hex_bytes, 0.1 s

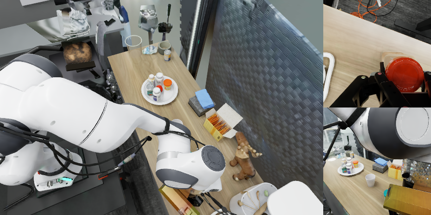R 74 785 70, -17 97 -16, -70 0 71, 45. Camera 873, 0 85 52, 100 0 0

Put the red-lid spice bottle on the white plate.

7A087F7AB8098067EDF2E
